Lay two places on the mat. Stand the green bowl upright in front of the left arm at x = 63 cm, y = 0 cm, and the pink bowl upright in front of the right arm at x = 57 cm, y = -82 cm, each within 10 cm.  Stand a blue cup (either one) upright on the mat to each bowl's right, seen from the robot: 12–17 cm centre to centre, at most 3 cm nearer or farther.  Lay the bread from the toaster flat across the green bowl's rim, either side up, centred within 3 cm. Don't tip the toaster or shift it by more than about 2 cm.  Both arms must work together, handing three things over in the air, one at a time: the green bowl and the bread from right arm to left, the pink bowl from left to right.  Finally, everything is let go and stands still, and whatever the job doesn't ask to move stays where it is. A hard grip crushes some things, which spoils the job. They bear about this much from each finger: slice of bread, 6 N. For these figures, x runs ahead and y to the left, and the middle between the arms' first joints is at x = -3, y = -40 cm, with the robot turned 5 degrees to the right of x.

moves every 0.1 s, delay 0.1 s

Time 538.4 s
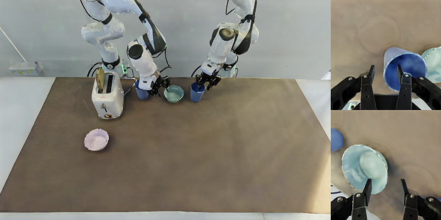C554 R497702427534593515416538462049e417582503 L554699433488599499401488492048e606583532

L500500500500500500460
L500500500500500500460
L500500500500500500470
L500500500500500500486
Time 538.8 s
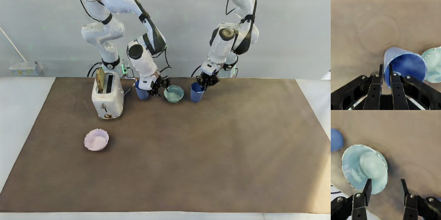C554 R497702427534593515416538462049e417582503 L554699433488599499401488492006e606583532

L500500500500500500494
hold
hold
hold
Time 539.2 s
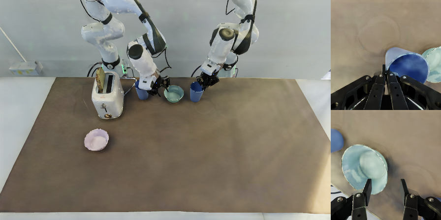C554 R497702427534593516416538462049e417582503 L554699433488599499401488492004e606584532

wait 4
R501506501 L499491499
R504511502 L499482499
R505516503 L501470496
R507521503 L504459492
R508523502 L511462480
R508523501 L517469470
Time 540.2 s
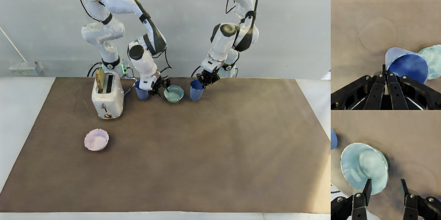C554 R498704428534593516416537461049e418583502 L554691431487599498401487492004e607584534

R508522500 L523482461
R508520500 L526493456
R508518500 L526500453502501497496
R508517501 L525504450503501497496
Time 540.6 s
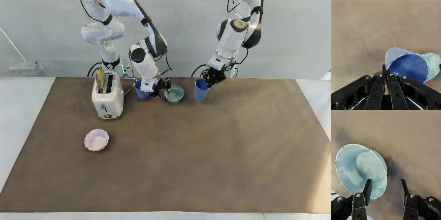C554 R499708429533593517415537462049e419583499 L560685422485599496402485491004e606584532

R508516501 L524506448503501496496
R508516501 L524506447503501496496
R508516501 L524506447503501496496
R508517502 L525505447503501496496
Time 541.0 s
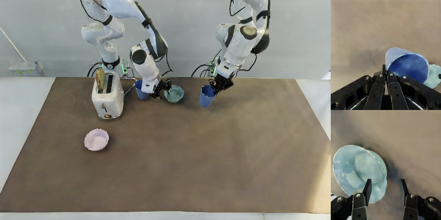C554 R499710429533593516415537461049e419584498 L566685411485599497402485491004e605582523

R507515501 L526505447503501496496
R507513501 L527505448503501496496
R506511501 L527506448503501496496
R506509500 L528507449503501496496
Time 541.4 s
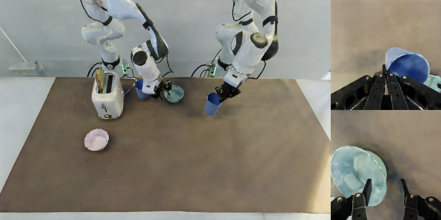C554 R500711429533593517415537461049e420584497 L572685396484599497402484491004e605582510

R506509500 L528507449503501496496
R506509500 L528508448503501496496
R505508501 L528508448503501496496
R503506501 L529509448503501495496
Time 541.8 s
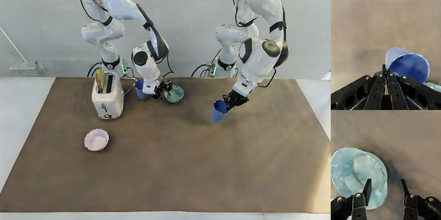C554 R501712429533593516415537462049e420584496 L578684386484599497402484491004e605583501

R501503500 L529509448503501495496
L529510448503501495496
R499499499 L529510449503501495496
R499498499 L529511451503501495496
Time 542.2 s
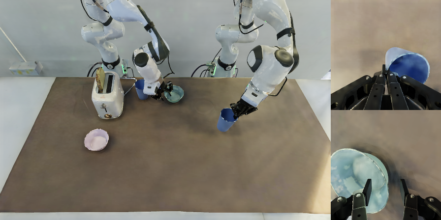C554 R502714429534593516415537462049e421585495 L585684371484599497402484491004e606586489

R499498499 L527515456503501495496
R499498499 L525518460503501495496
L521524468503501495496
L518528475503500495496
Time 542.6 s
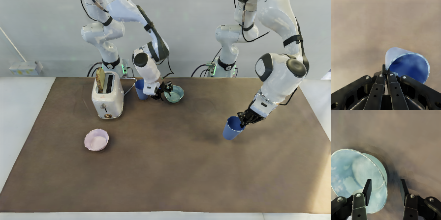C554 R501714429534593516415537462049e421585495 L589684362484599497402483492004e606590481

R500498501 L515529482503500495496
R500498501 L513528486502501495496
L511526489502501495496
L511524490501501495496
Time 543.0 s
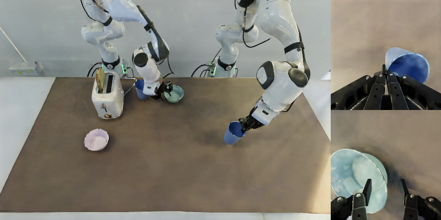C554 R501714429534593516416537462049e421585495 L590689359484599498402484491004e607592476

L511523490501500495496
L511523490500500495496
L511523491500500495496
L510523492501500495496
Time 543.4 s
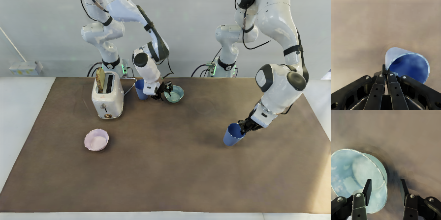C554 R501714429534593516416537462049e421585495 L591692358484599498402484491004e607593474

L510524493501501495496
L510524494501501495496
L510522494500501495496
L510519494500500495496
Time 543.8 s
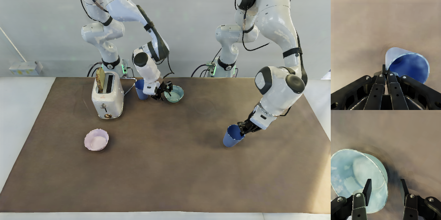C554 R501714429534593515416537461049e421585495 L591695358484599499402484492004e607594473

L510517495500500495496
L510516496501500495496
L510515496501500495496
L510516496501500495496
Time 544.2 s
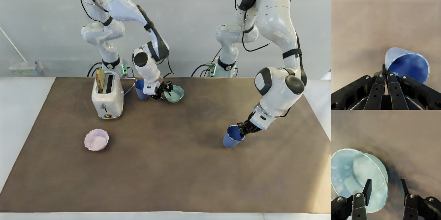C554 R501714429534593516416537462049e421585495 L591695357484599499402484492004e607594472

L508514496501500496496
L505510496
L502505497
L500499497
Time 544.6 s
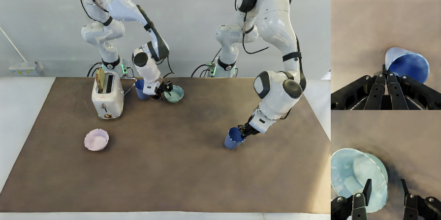C554 R501714429534593516416537462049e421585495 L594700357487599500401487492004e607595471

L499497498
L498497498
L498498499
hold
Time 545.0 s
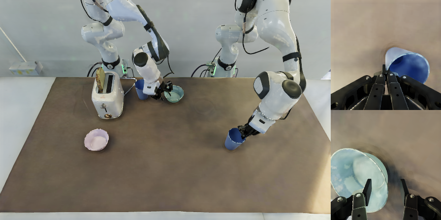C554 R501714429534593516416537462049e421584495 L593699356488599499401488492004e607595471

hold
hold
L501500502
L500500502
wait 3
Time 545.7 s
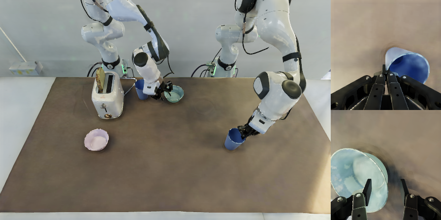C554 R501714429534593516416537462049e421584495 L593699356488599499401488492004e606595471

hold
hold
R500500500500500500460 L500500500500500500540
R500500500500500500460 L500500500500500500540
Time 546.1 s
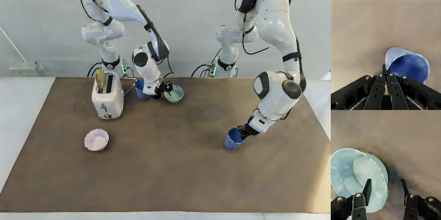C554 R501714429534593516416537462048e421584495 L593699356488599500401488492004e606595471

R500500500500500500460 L500500500500500500540
R500500500500500500469 L500500501500500500540
R500500500500500500485 L500500501500500500529
R500500500500500500492 L500500501500500500516
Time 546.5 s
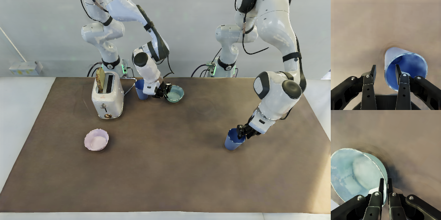C554 R501713429534593516416538462004e421584495 L593699356488599499401488492055e606595471

hold
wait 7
R500492500 L501491501
R500484500 L502482501
R501470498 L503469503
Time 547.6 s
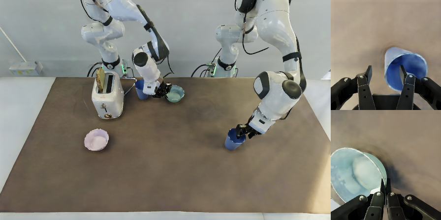C554 R501713429534593516416538461004e420584497 L593698356488599500401488492058e606595471

R503459496 L503457504
R509453489 L498455513499498501500
R514453483 L493457521498497502500
R518460478 L485468531498495503500
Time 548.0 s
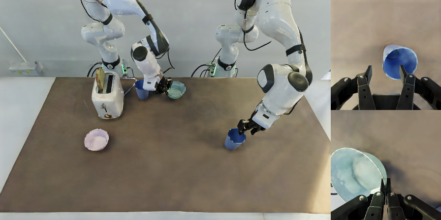C554 R503701429536592516417539461004e418583501 L593687358488599499401488491058e606593475

R521467474 L477478539499495504500
R520475474 L471487546499494505500
R520481474 L468490548499494506500
R518488475 L468490547498494507500
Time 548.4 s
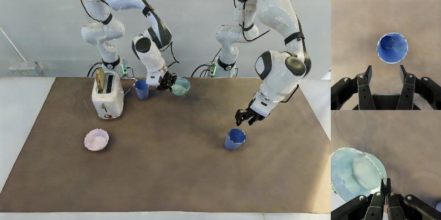C554 R508691425536592515417539460004e418583502 L588682366487599499402487487058e606589483

R517492475 L468490545496493508500
R515495477 L469490545496493508500
R514496479 L469490545496493508500
R512498481 L469489545496493508500
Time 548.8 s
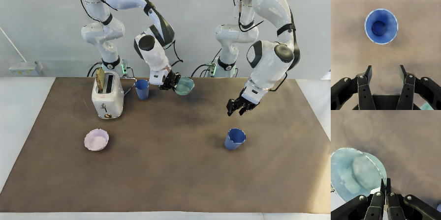C554 R512687421536592515417539460004e419583499 L579679379483598498403483482058e605584496

R511498482 L469489544496493508500
R510499483 L470489543496492507500
R509499484 L470489543496492507500
R509499484 L470489543496492507500
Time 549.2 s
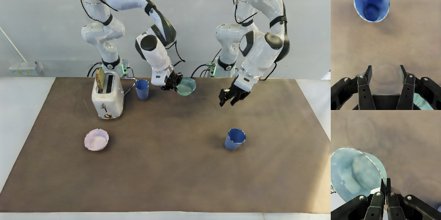C554 R514685418536592515417539461004e420584497 L570676391479598496405479476058e605582508

R509499485 L470489543496493508500
R509499485 L470489543495493508500
R509500485 L471488543495493508500
R507502486 L471488543495492507500
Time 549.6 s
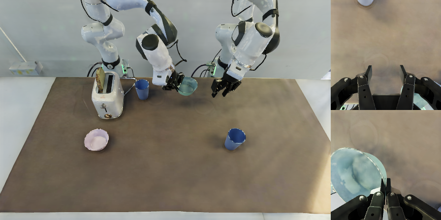C554 R516683417536592515417539461004e420584496 L562673402475597493408474472058e606582520

R506503488 L471488543496492507500
R505505489 L472488542496492507500
R504505489 L472489542496493508500
R504505490 L472493539495492508500
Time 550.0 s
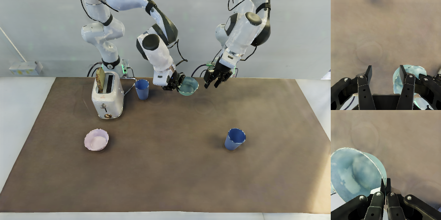C554 R516682417536592516417539461004e421585494 L553670414472596491411471466058e607584532

R504505490 L471497537495492508500
R505504491 L474506530496493507500
R504504494 L476512523496495506500
R503502497 L482516514497496505500
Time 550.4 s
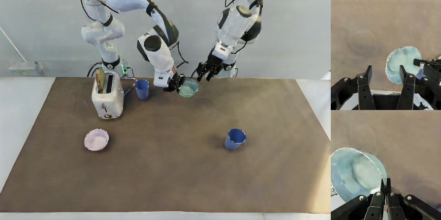C554 R517683414534593515416538461004e421585493 L546671422469594488413467463058e608585540

L485518507497497504500
R500499502 L488516502498497504500
R500498503 L489515499498497504500
R499498503 L489513498499498504500
